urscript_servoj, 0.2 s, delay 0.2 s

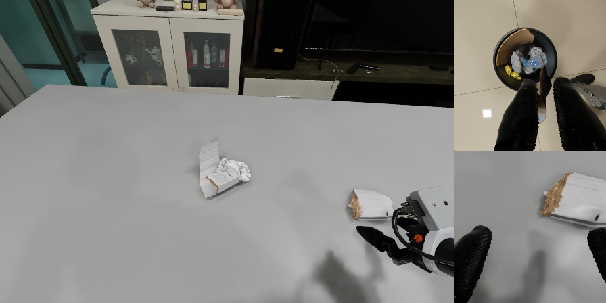R joints 13 -41 -25 -28 25 68 31, 272 -265 76, 73 19 -65, 25 -97 0, 77. L joints 56 16 58 16 -51 55 -8, -148 377 -64, 9 33 -94, 99 -13 5, 13. Camera 68 32 451, 72 0 -70, 4 -100 3
servoj([0.2246, -0.7229, -0.4332, -0.4816, 0.4415, 1.1930, 0.5469]) # right
rq_move(4) # right
servoj([0.9711, 0.2824, 1.0142, 0.2715, -0.8871, 0.9577, -0.1350]) # left
rq_move(213) # left

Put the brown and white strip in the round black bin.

rq_move(0) # right
servoj([0.9916, 0.2826, 1.0205, 0.2751, -0.8711, 0.9559, -0.1250]) # left
rq_move(255) # left
